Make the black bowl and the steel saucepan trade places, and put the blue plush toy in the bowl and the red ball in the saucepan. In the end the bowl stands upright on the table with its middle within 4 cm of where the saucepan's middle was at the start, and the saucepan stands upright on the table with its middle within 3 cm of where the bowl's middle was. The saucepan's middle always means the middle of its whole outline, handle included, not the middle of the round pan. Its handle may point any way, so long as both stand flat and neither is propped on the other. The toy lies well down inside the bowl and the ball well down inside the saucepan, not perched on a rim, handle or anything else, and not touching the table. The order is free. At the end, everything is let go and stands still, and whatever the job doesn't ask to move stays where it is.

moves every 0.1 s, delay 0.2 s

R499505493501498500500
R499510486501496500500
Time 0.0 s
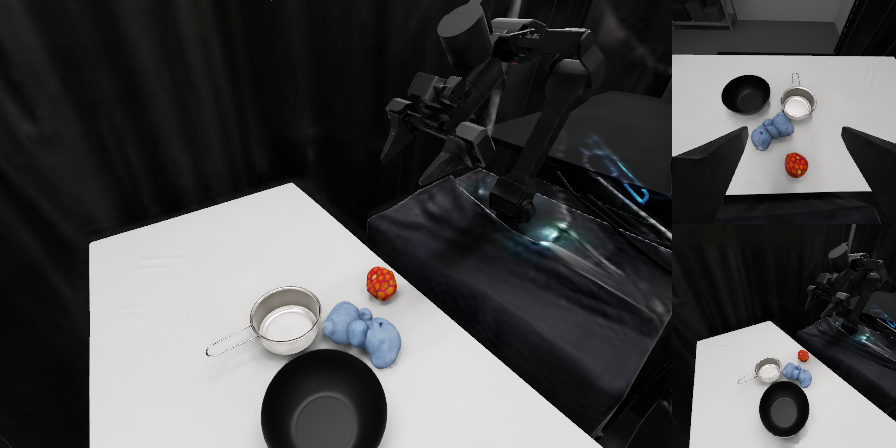C535 R523558368434565461447498585086

R498519472503493499493
R497525462505490499493
R497530453507488498484
R497532450508487498489
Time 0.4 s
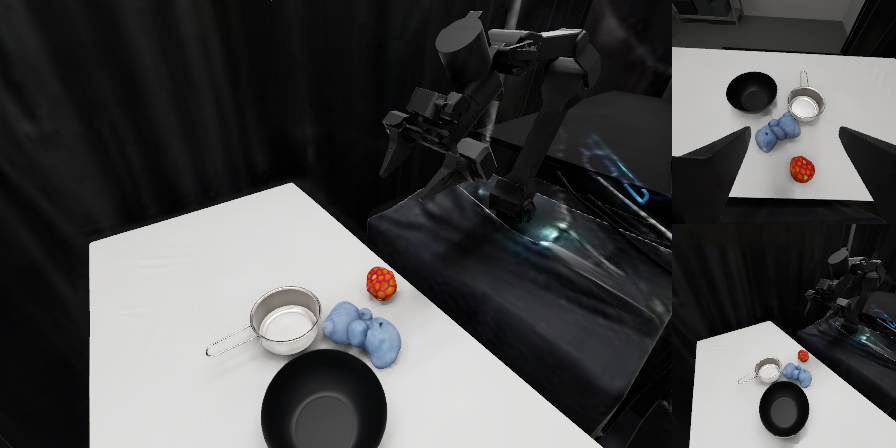C535 R522565358439567458440495580076

R496533448509487499480
R496532448509487499494
R496532448509489499482
R496533448510489499500
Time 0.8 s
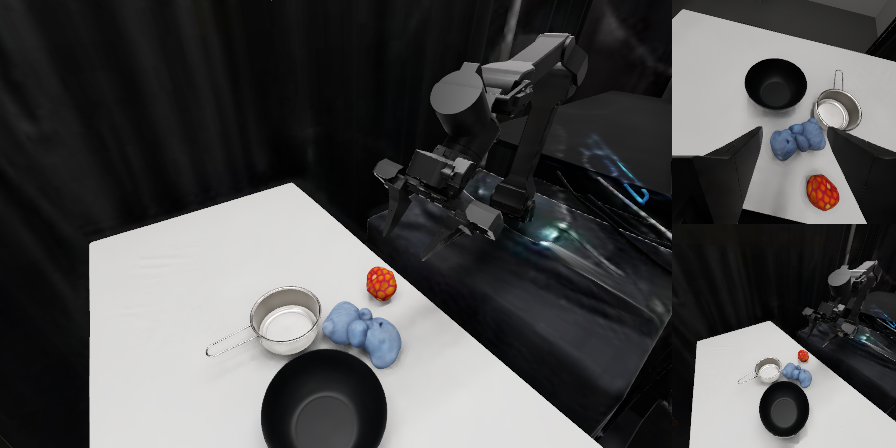C535 R521579338449574457426488567044

R496534449510490500494
R495535450509490500507
R494535454507492500500
R493536458507493500500
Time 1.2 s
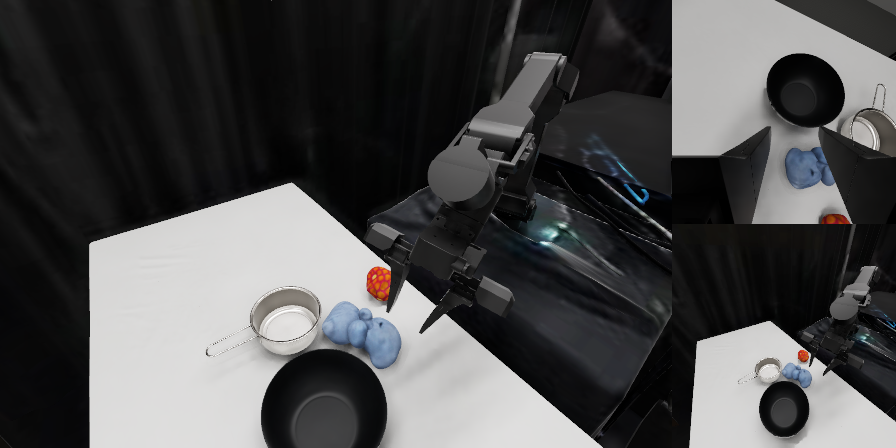C535 R519593317456580460418481553043

R493529471504496500500
R493523482503498500500
R495511492
R498502497
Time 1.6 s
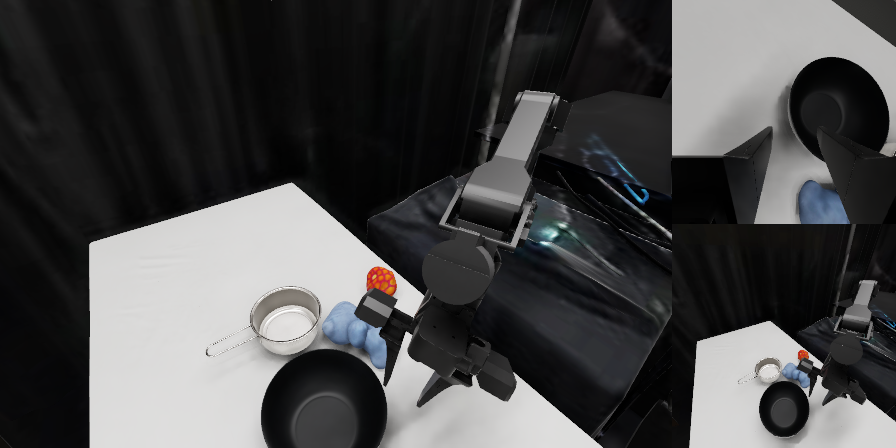C535 R516606305459583463414478546041

hold
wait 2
R496506496
R493513491
R488523487
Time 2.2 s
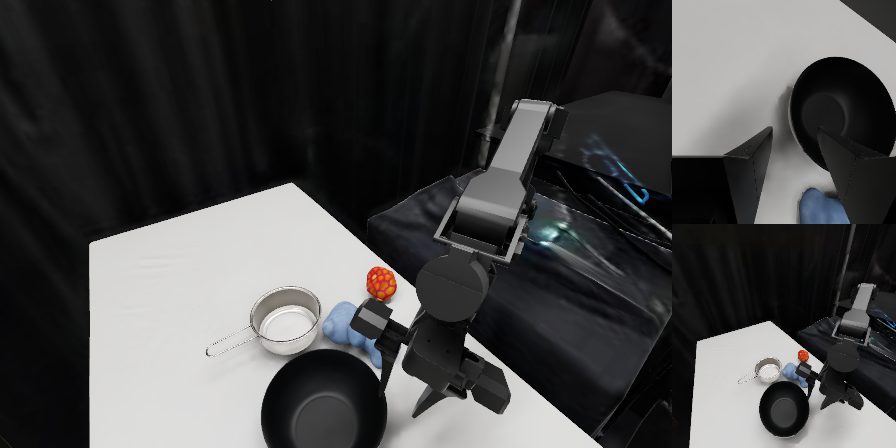C535 R516607304459583463414478546041

R486528485
R488525488500500500490
R491519490500500500490
R493513493499500500491
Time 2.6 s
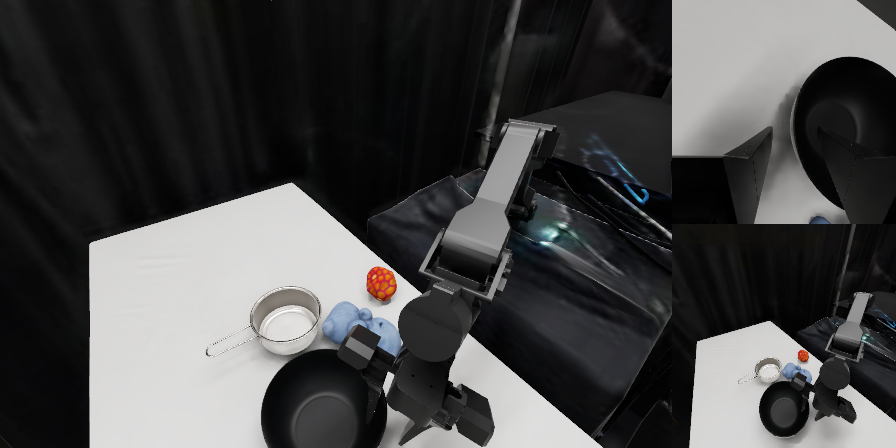C535 R510618299458583464414477546030

R494512494
R496507497500500500470
R499503499500500500479
R500500500500500500488
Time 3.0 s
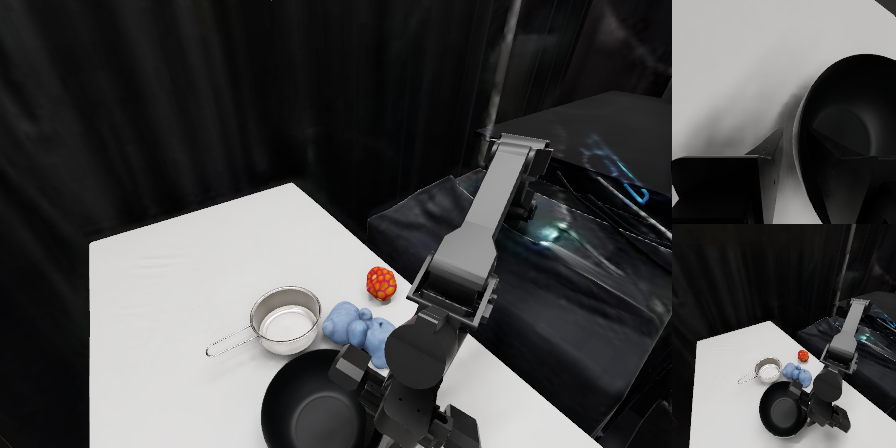C535 R508622297459583463414478546012

hold
hold
hold
R499495499
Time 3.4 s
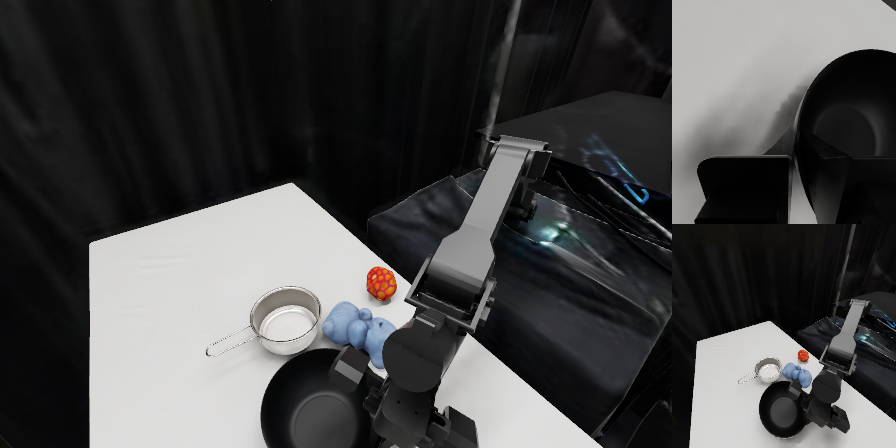C535 R508623297459583463414478546002

R499490499
R496481501
R493474503
R490475504
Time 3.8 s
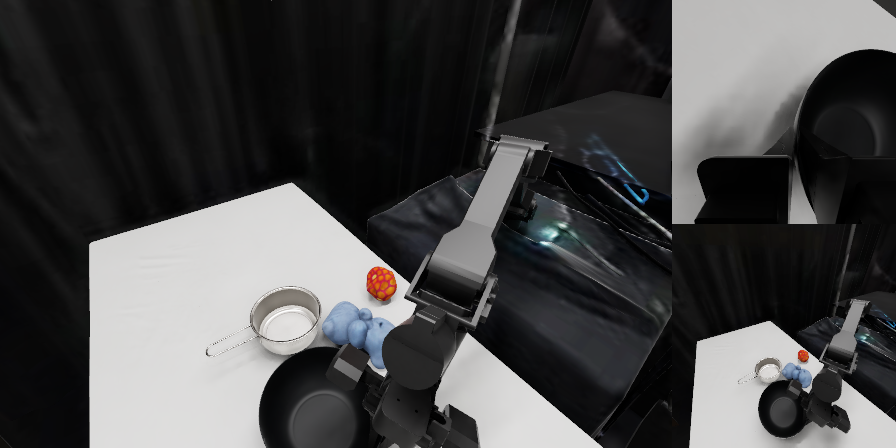C535 R508619297459584463414478546002

R489480505
R494491504
R498497502
hold
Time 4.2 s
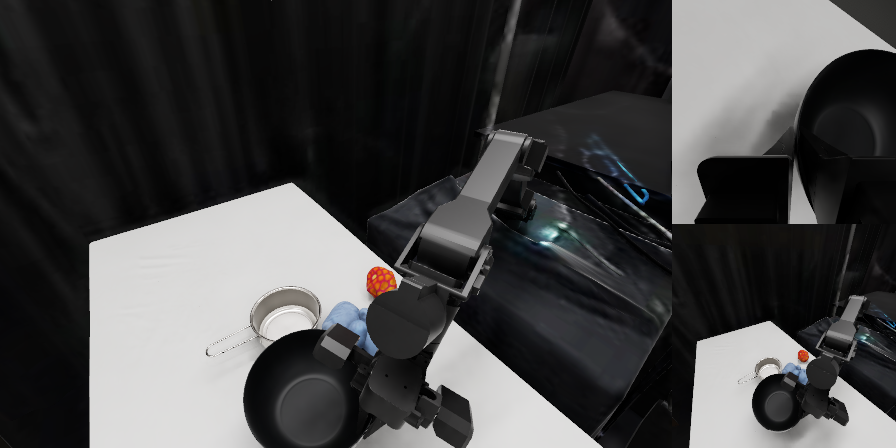C535 R504611299459583463414478547002

hold
hold
hold
R493493504
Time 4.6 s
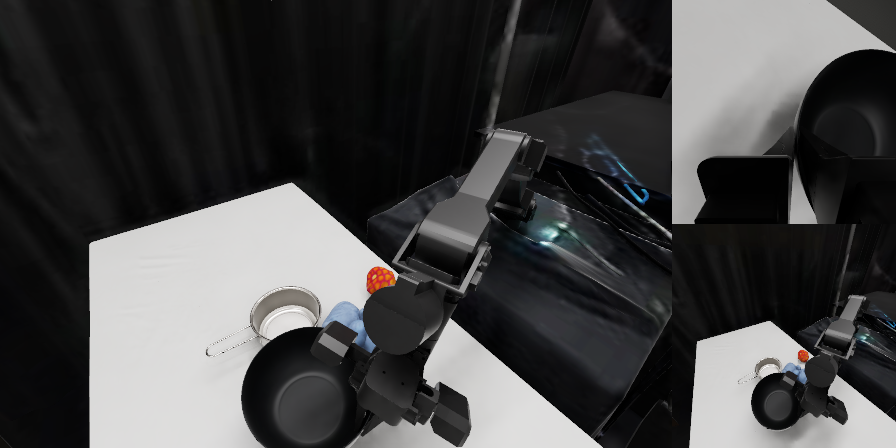C535 R504611298459583463414478546002

R487486507
R473479519
R464476529
R459480540
R460485545
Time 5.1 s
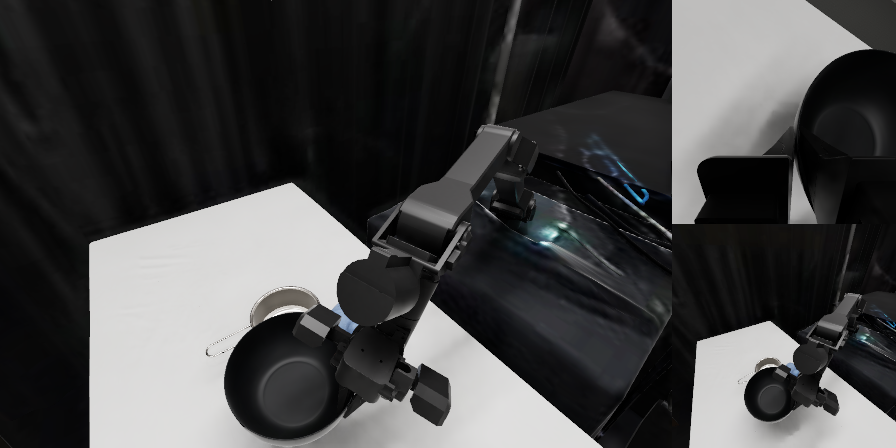C535 R495604305459583463414478546002

R463491550
R466495553
R471499556
R475502557
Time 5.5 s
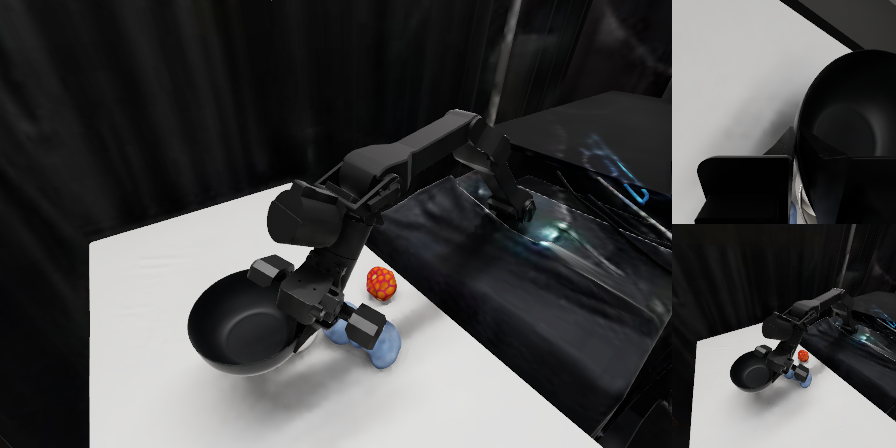C535 R479600325459584463414479547002

R480505559
R483508560
R489511561
R493514561
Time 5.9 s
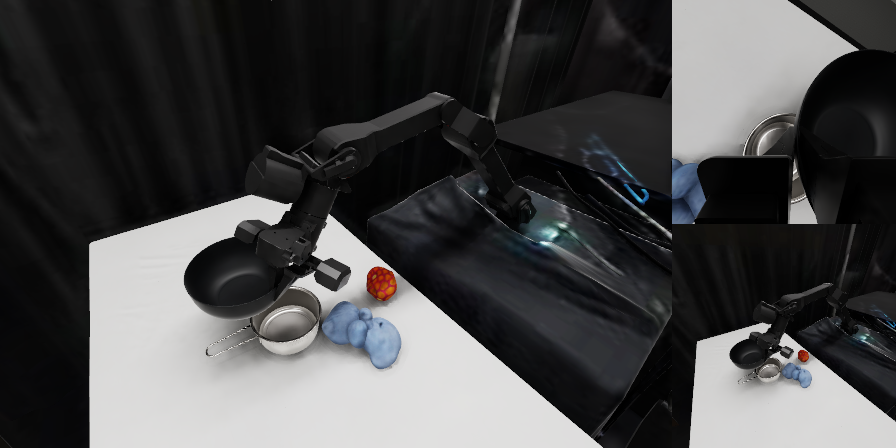C535 R471601349460584463414479547002

R500519559
R506525557
R509530543
R510533531
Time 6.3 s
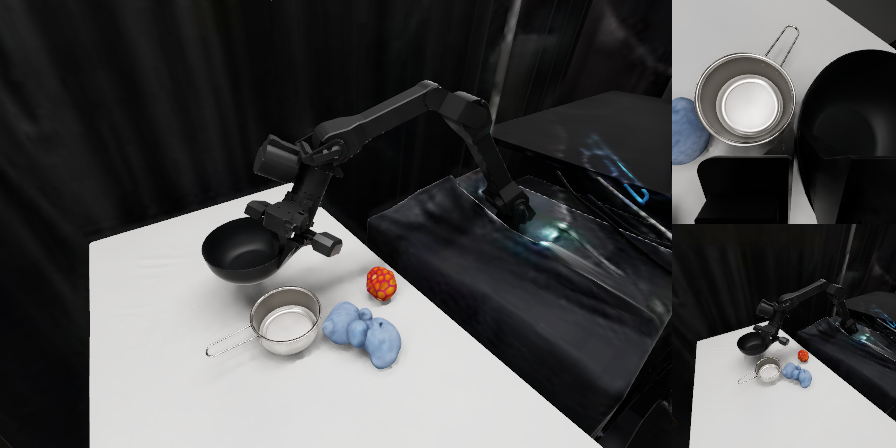C535 R470609373460583463414480547002

R507527515
R503520506
R500513501
R500511499
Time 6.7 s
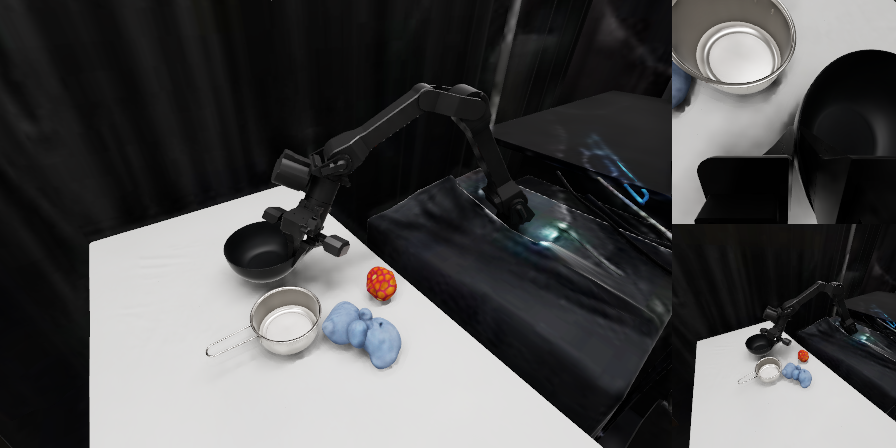C535 R473619382459583462414479547002

R500506500
R500502500
R501500500500500500528
R501500500500500500528
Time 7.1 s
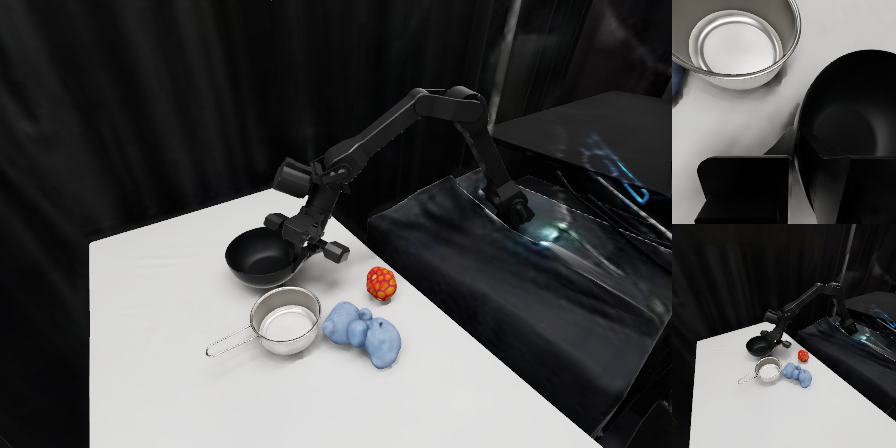C535 R473622382459583462414479547002

R501500500500500500522
R501501500
hold
hold
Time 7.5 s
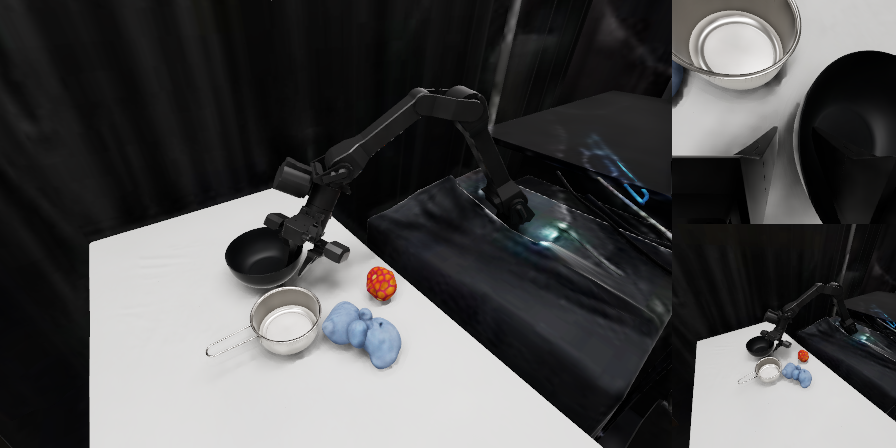C535 R473622382459583462414479547029

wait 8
R503490500
R506479501
R512467489500503499500
R518462477501507497500
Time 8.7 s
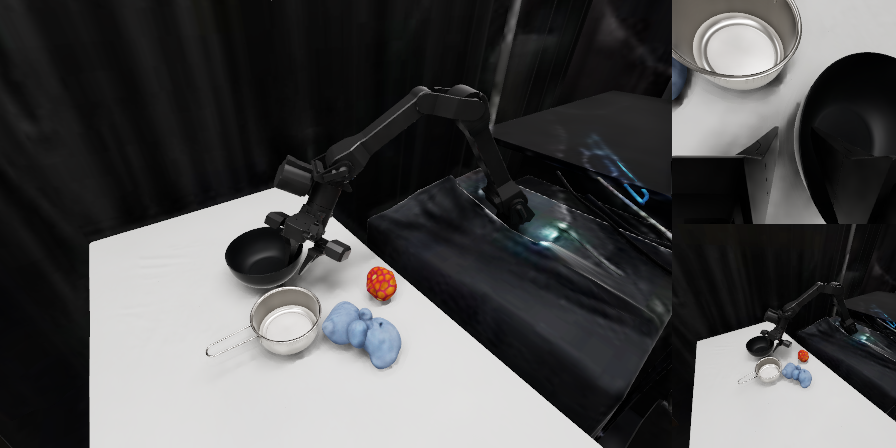C535 R474619382459583462414479547029

R521467459501515495500
R521477451501522493500
R519488445500526496510
R518493445499528498510
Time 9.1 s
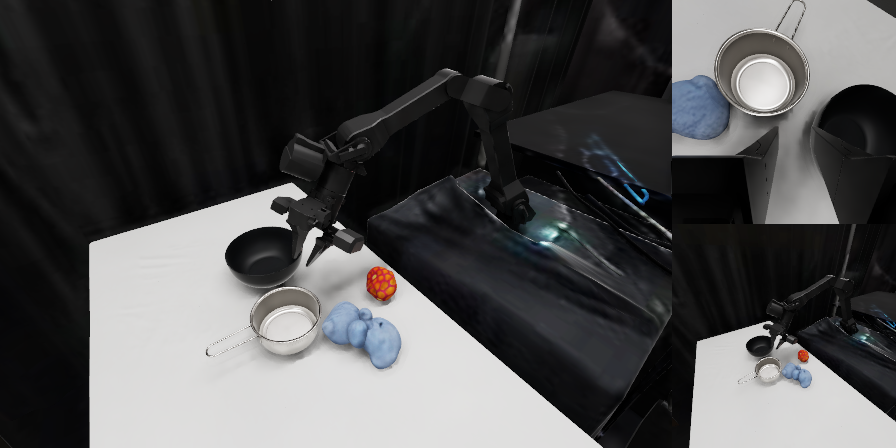C535 R483605364458587473426484565031

R514501445498525501508
R511506445497523503500
R503515463498516503500
R497517478498510503500
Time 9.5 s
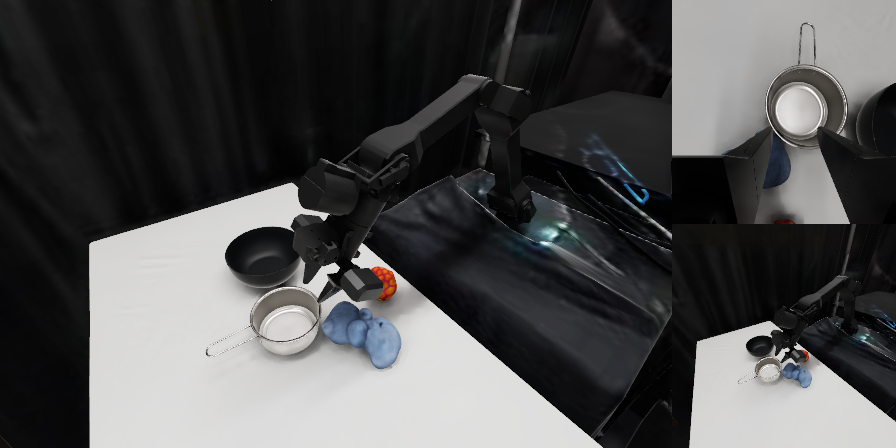C535 R488606344450586486448484584041

R495511493499504501500
R498503498
hold
hold
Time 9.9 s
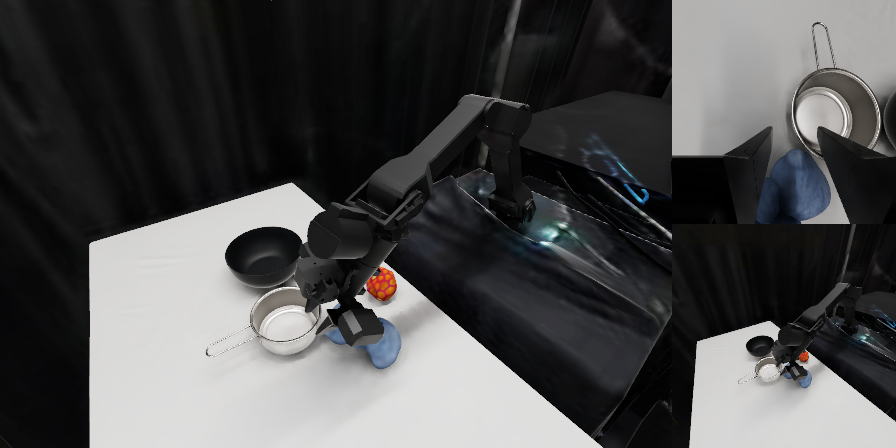C535 R487610339447584489457485589041

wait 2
R495508500
R490515499
R484524498
R481529497
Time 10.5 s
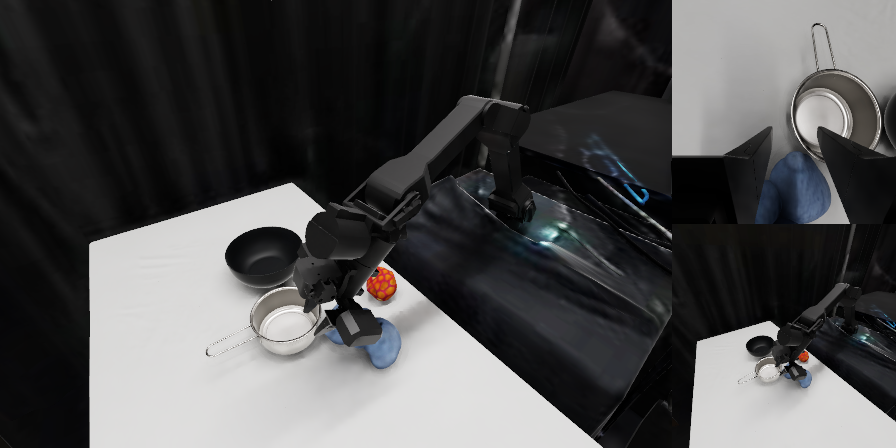C535 R485613339447584489457485589041

R484526497500500500490
R488519497500500500490
R490513498500500501491
R492512498
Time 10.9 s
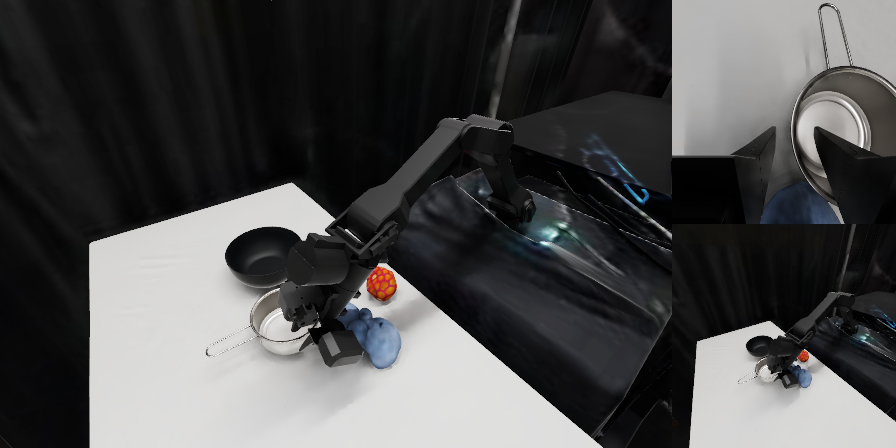C535 R479623338447584489457485589026

R496507499500500500470
R499502499500500500479
R500499500500500500488
hold
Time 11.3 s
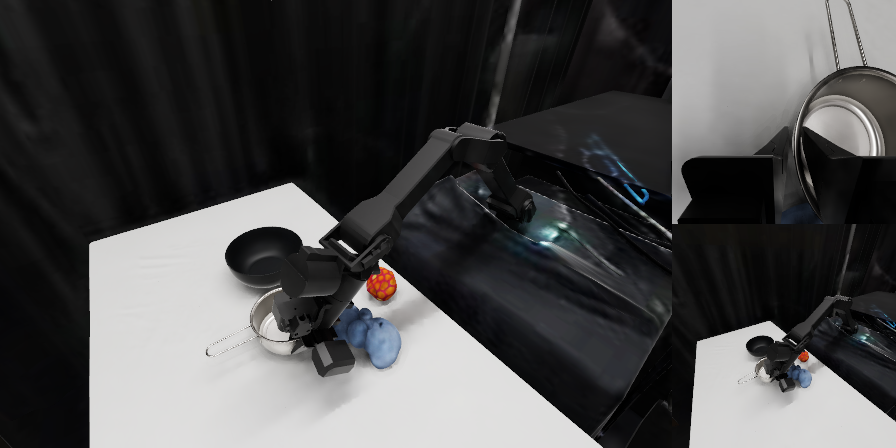C535 R477626338447584489457484589003

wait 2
R500496500
R500492500
R500481499
R500473498
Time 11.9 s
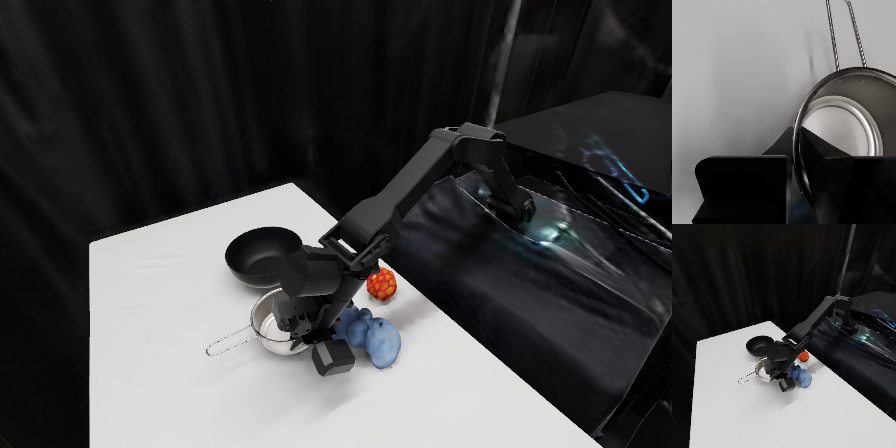C535 R478624338448584489457484589003

R501471497
R502475498
R501487499
R500495499
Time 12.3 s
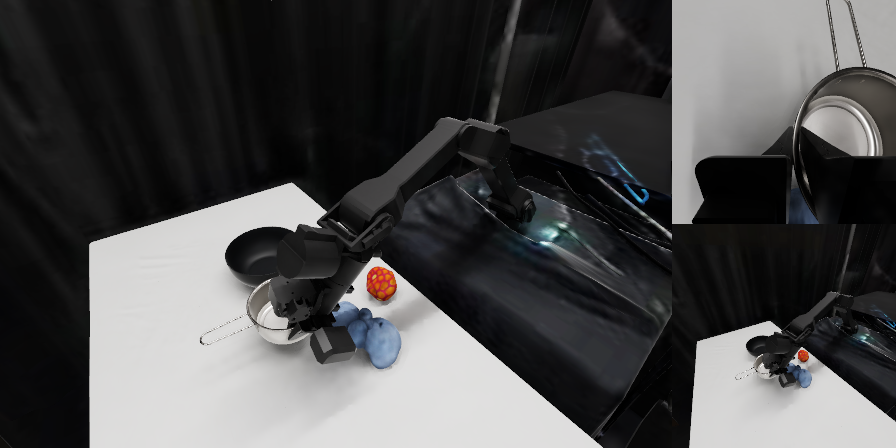C535 R478615337447584489457484589003

hold
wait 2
R501489498
R503481496
R510469487500499500497
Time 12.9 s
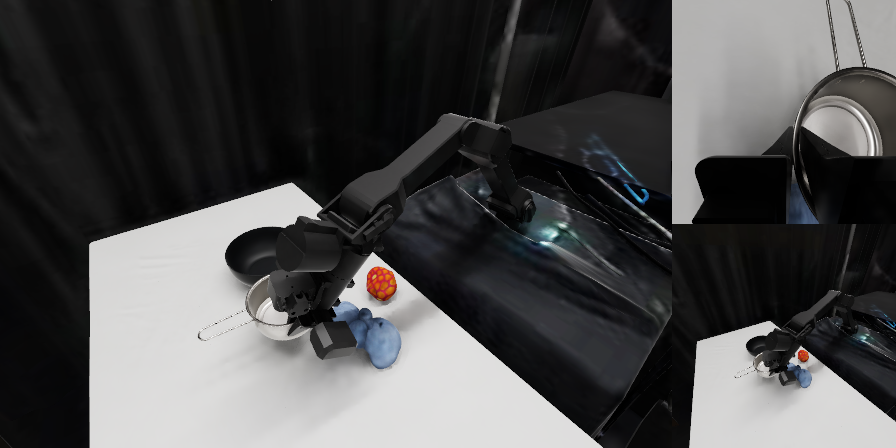C535 R478613336447584489457484589003

R516463479500498500497
R525473466500496500497
R531488459500496500497
R535508454500496500497
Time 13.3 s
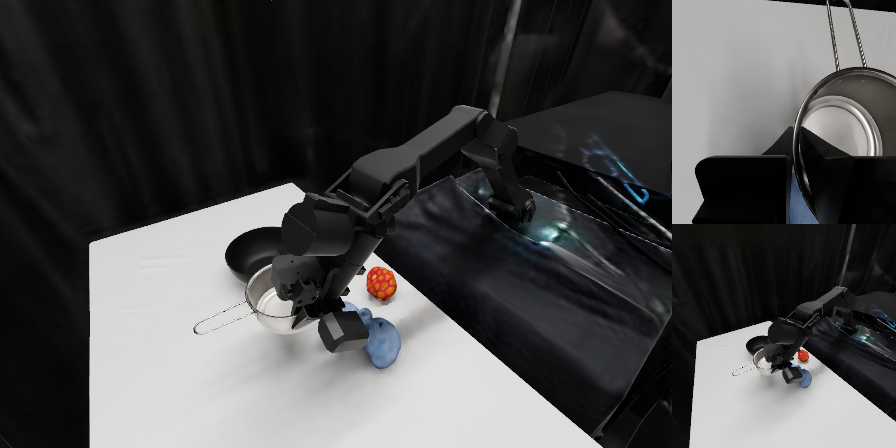C535 R485600326447584487454484587003

R535519454500496500497
R532529456500496500497
R530535459500496500497
R524538468
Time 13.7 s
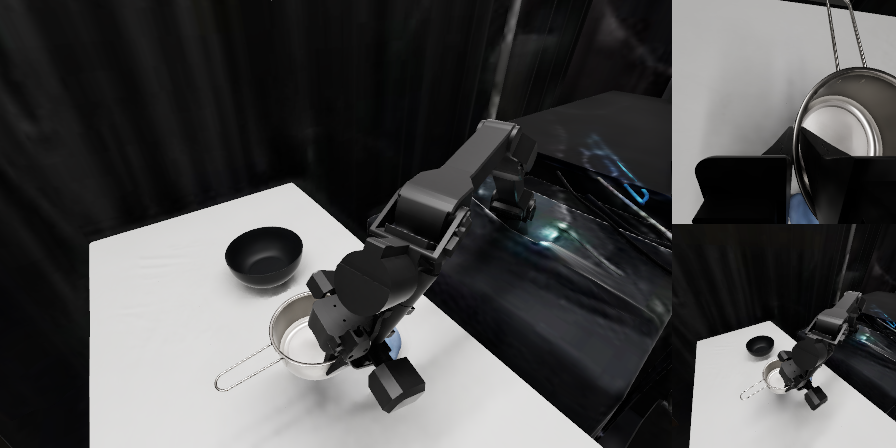C535 R499608307448584484448484584003

R520539475501498500497
R510532487
R504523494
R500514499
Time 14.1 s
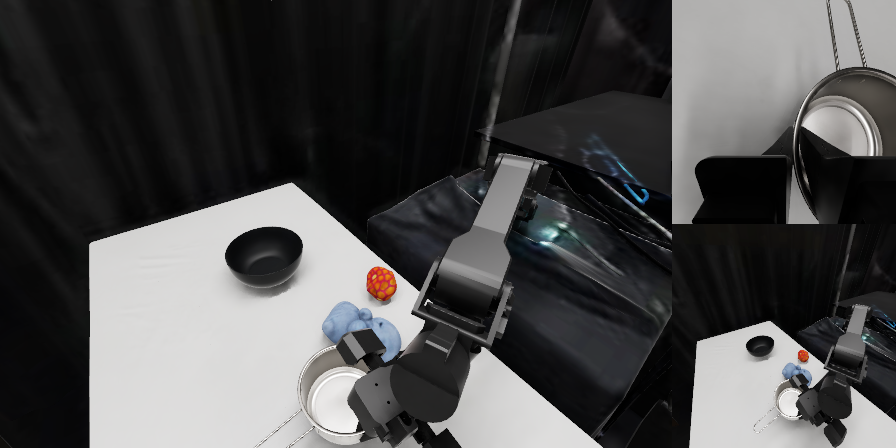C535 R506622299449584483446484583003

R500512500
R500507501
R500503500
R500500501500500500527
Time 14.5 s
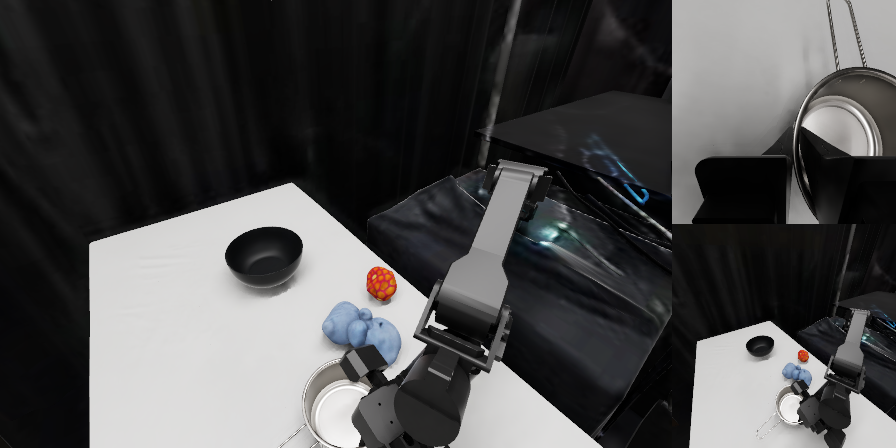C535 R506626299448584483446484583003

R500500500500500500527
R500501500500500500522
hold
hold
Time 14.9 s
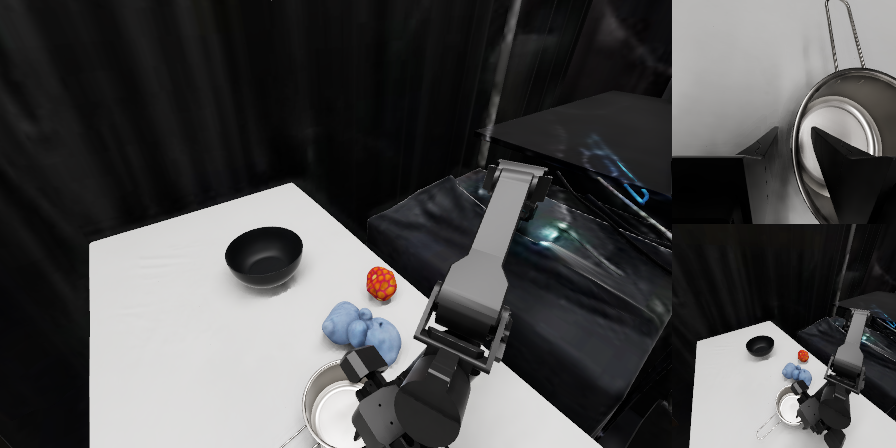C535 R506626298448584483447484583031

hold
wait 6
R504493502
R508485504
R511470511500498499500
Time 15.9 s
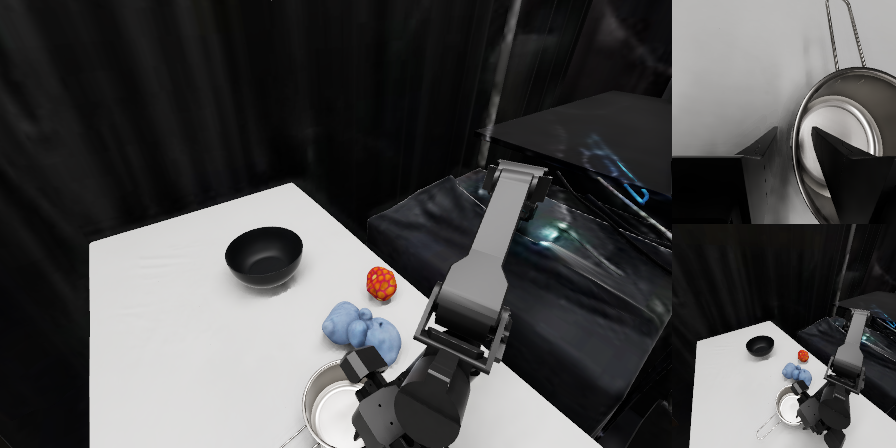C535 R507625299448584483446483583030

R512459517501497499500
R502456530502495499500
R491460540504495499500
R480470549505494498500
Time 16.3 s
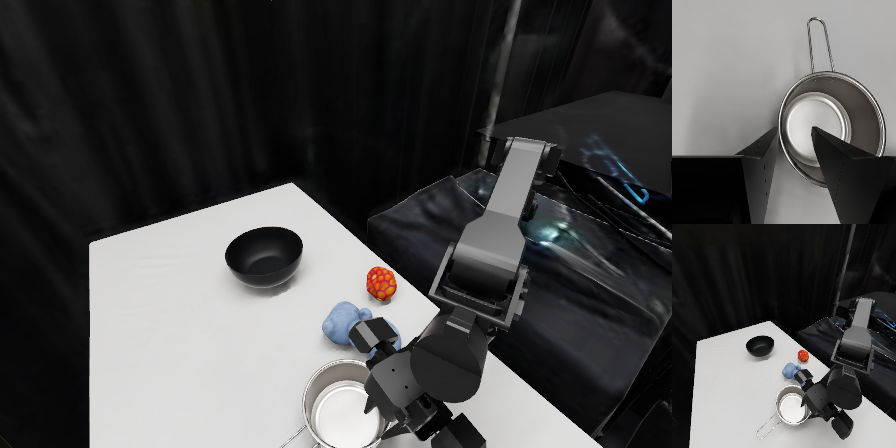C535 R510611305450585482443483581030

R475476552505494497500
R472484554504494497500
R471488555504494498500
R472493555503493498506
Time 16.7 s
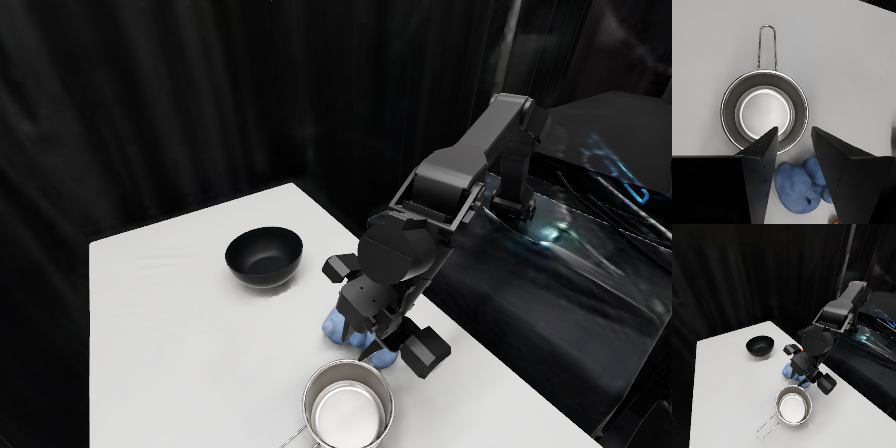C535 R500600326455588484436481575030

R471495555503492498506
R472497555502493499508
R473499556502494500500
R474503556502495500505
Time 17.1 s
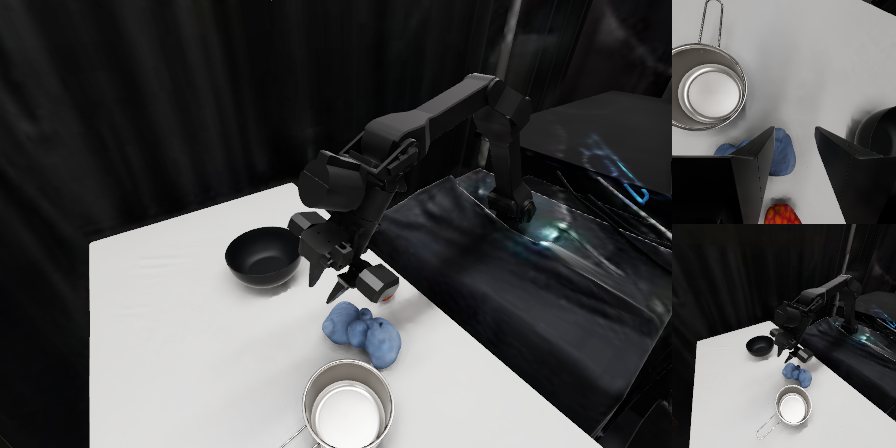C535 R488598349459589483429480567037

R475506557501496500500
R481510555
R486514553
R496515535500499501500
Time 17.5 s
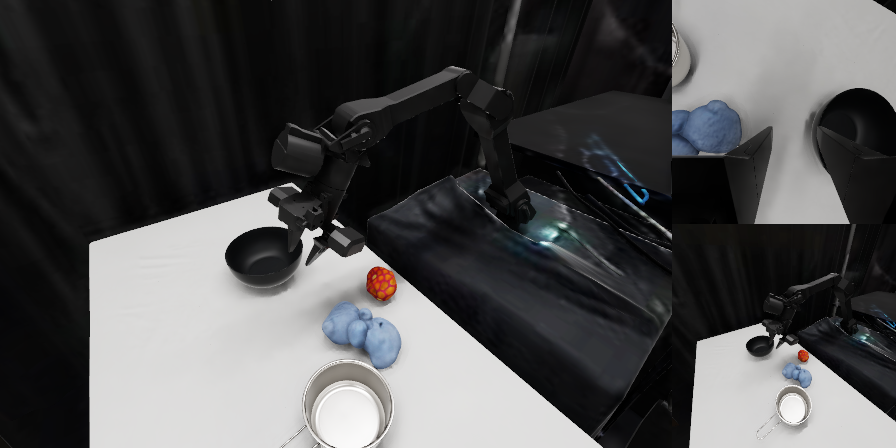C535 R478600372460590482426479564041

R504516521
R505509507
R501502502
hold
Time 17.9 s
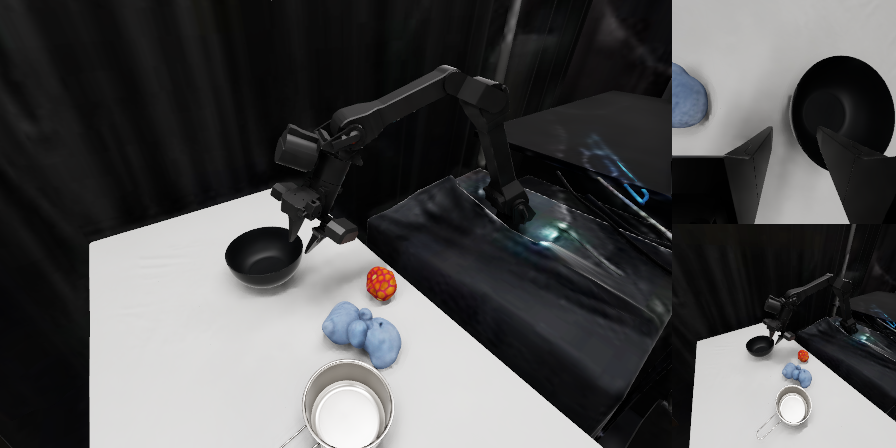C535 R478606383459590482426479564041

hold
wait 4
R496507498
R491515495
R487524493
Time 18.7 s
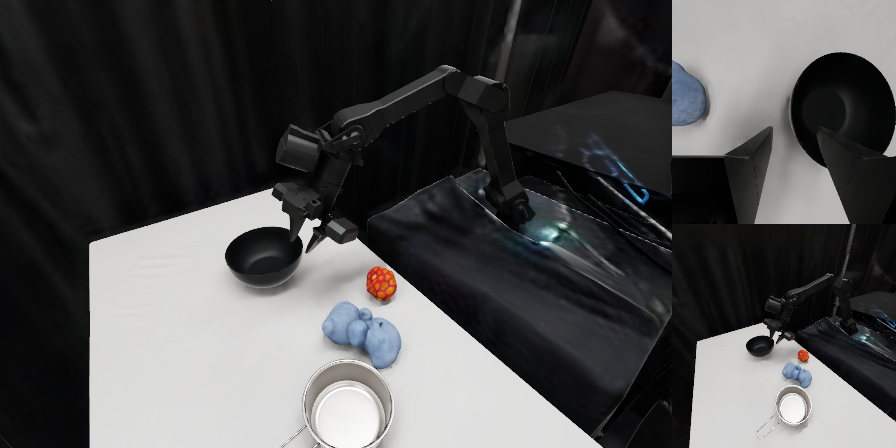C535 R477607382459589482426479563041

R484530492
R487527494501500500491
R490520496501500500491
R493515497500500500490
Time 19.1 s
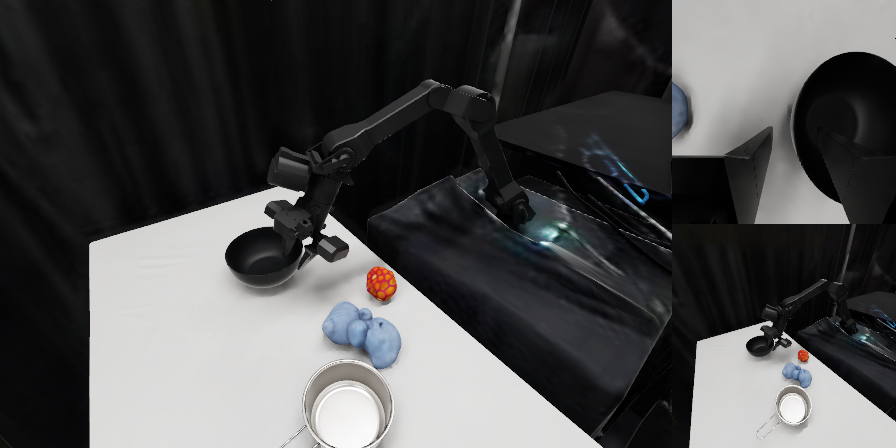C535 R473617380459590482425479563036

R493513498
R496507499500500500469
R499502500500500500478
R500499500500501500488
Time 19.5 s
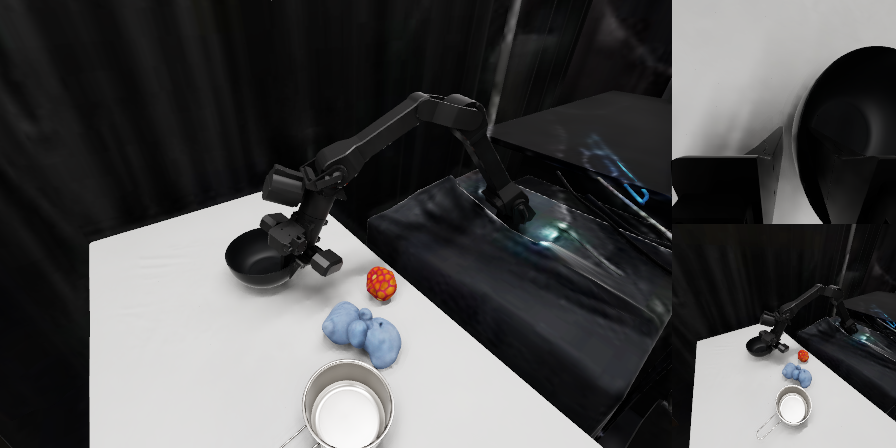C535 R470622379459590482425479563012

hold
hold
hold
R499493499
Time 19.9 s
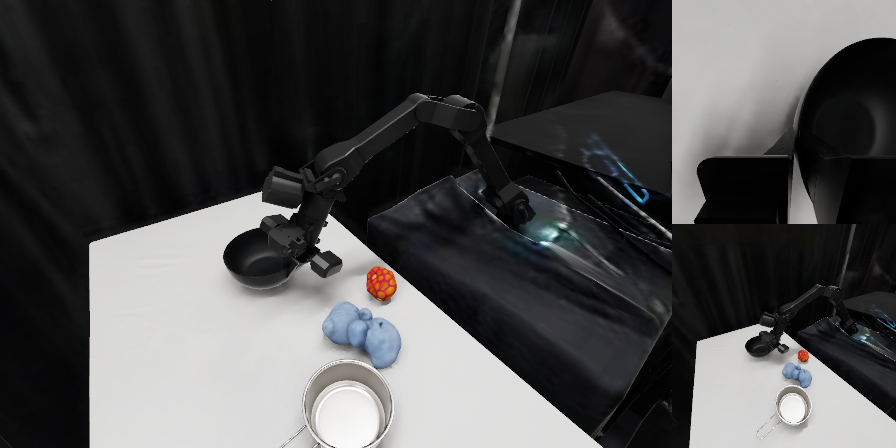C535 R471622379460590482425479563002

R500487499
R502478491
R504472485500499500498
R504476481
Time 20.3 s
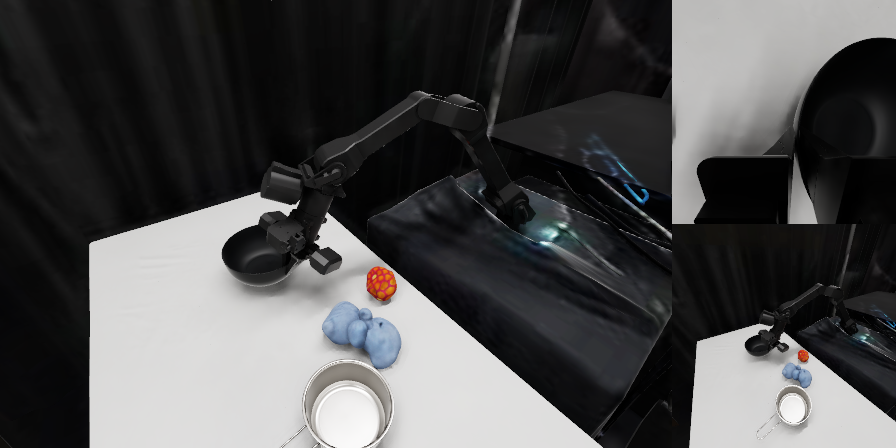C535 R470618378460590482425479563002

R505484481
R503494488
R501498496
hold
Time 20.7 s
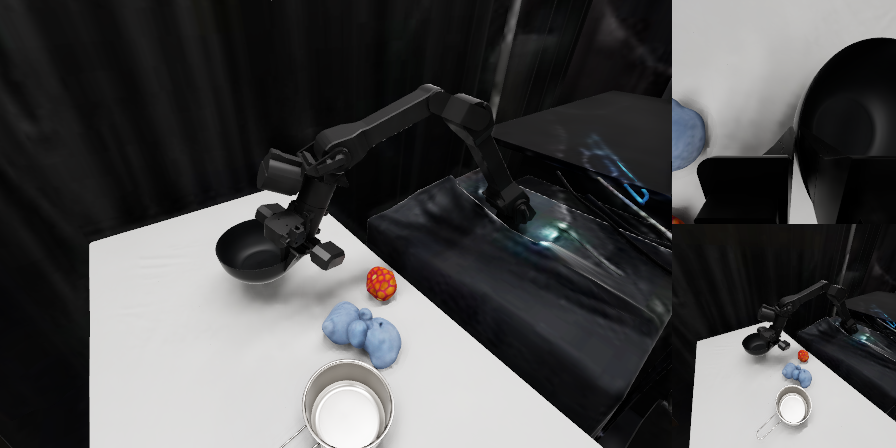C535 R472610370460590482425479563002

hold
hold
hold
R503497490500499500498
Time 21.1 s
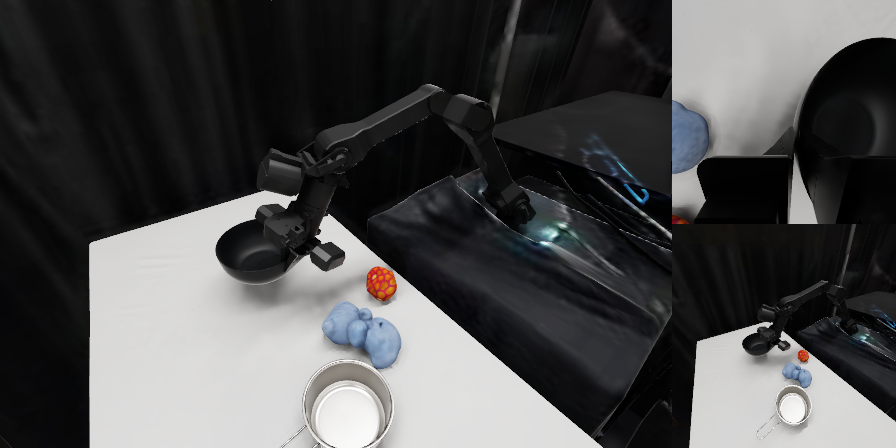C535 R472611370460590482425479563002

R505493480
R509493462500498501498
R511494451500498500498
R513501443500497500498
R513507443
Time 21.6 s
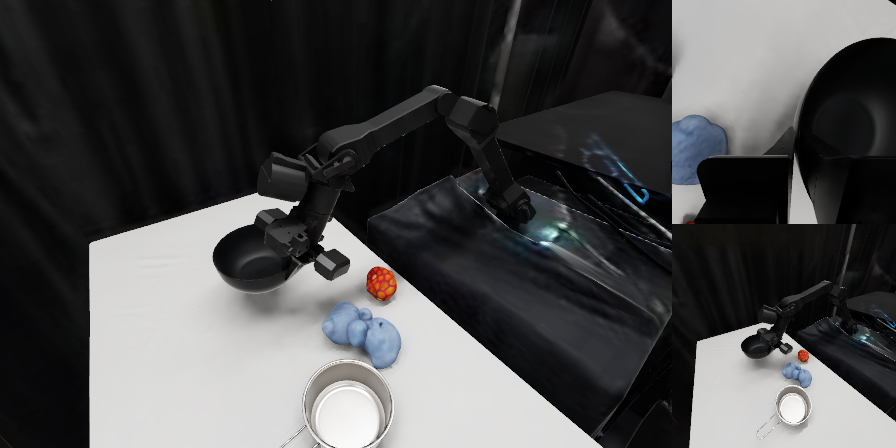C535 R475608357460590481423478560002

R510519453500498500498
R508527464
R504525482
R501520493
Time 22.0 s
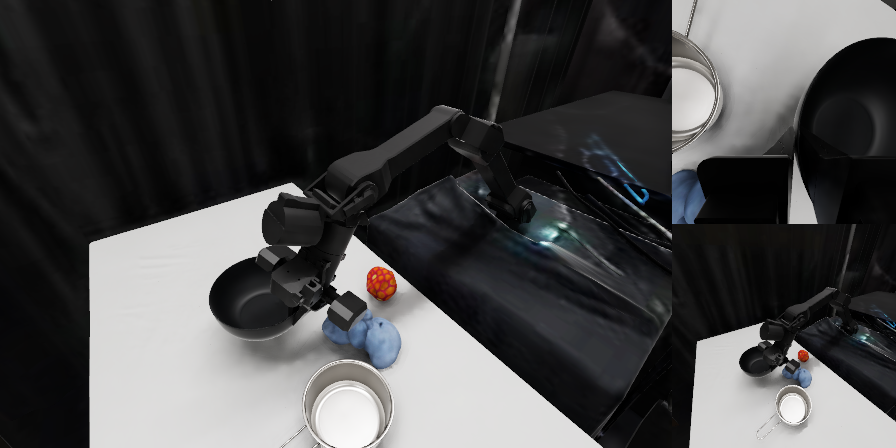C535 R479615337461590480421478558002

R500514499
R499512500
R500506500
R500503501
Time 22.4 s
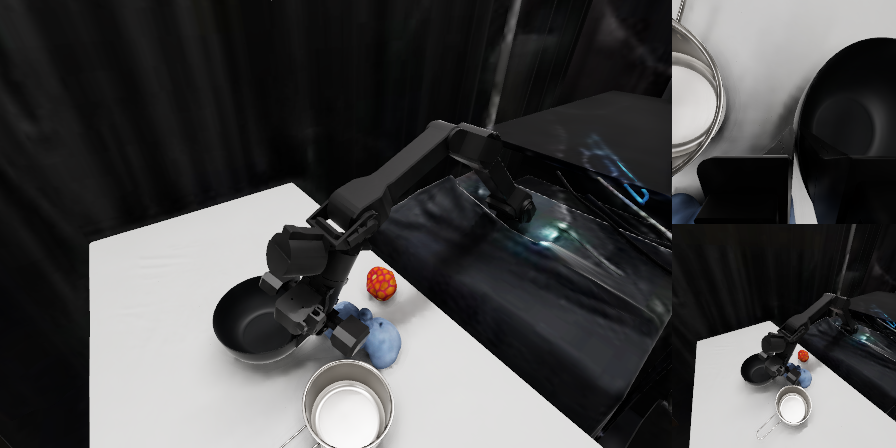C535 R480622336461590480422479558002

R501501500500500500528
R500500500500500500528
R500500500500500500522
hold
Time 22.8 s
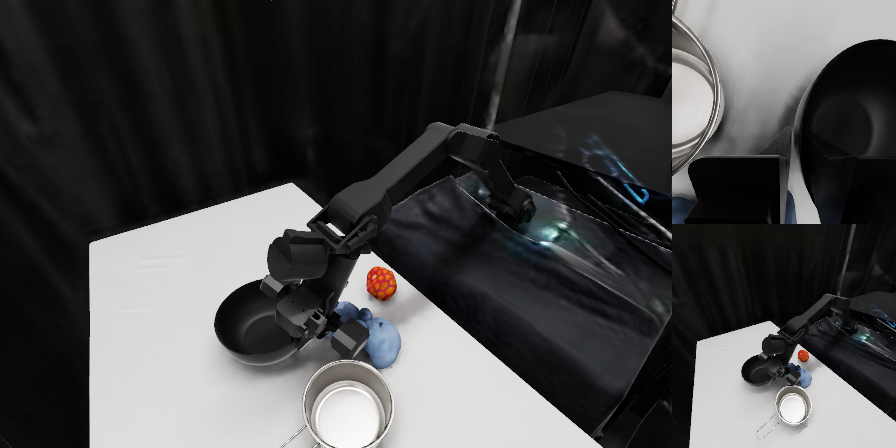C535 R480622336460590480422478558029

hold
hold
hold
hold
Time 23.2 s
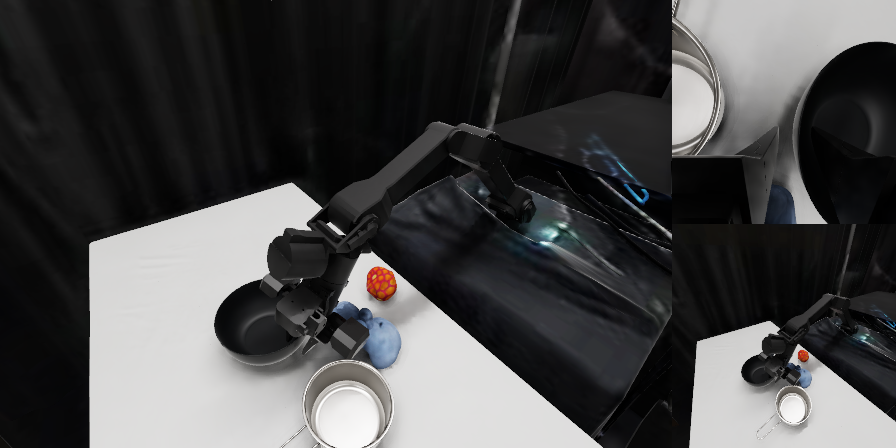C535 R480622336460590480422478558030

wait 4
R504491503
R509482506
R514475509503492500500
R517473512507484499500
R516479511510474499505
R512483511510469499505
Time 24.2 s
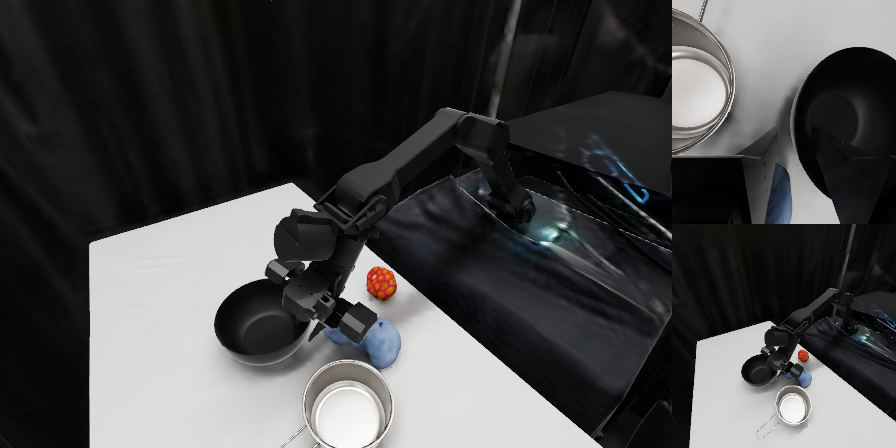C535 R485613339463591480416476549030

R511487510510466499517
R511488509509466499513
R510490510508466499519
R510492510507466499510
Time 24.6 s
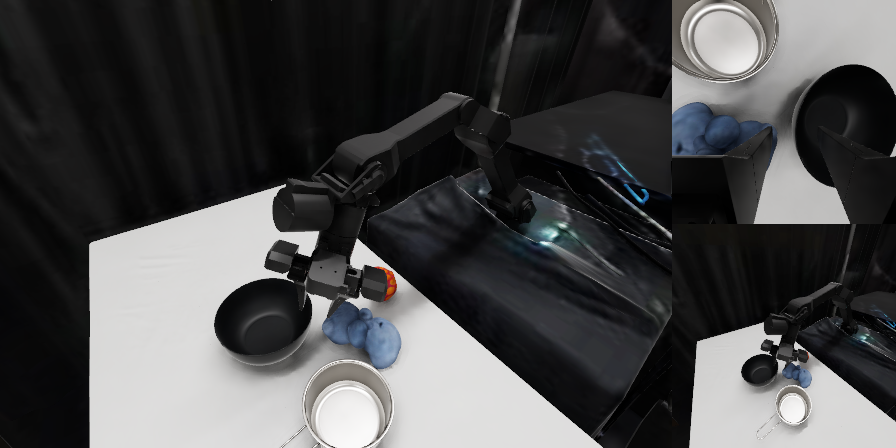C535 R489607343474594478403475504051

R511493511505466499520
R511493511503466500510
R512494512502465500519
R512495513501465500510
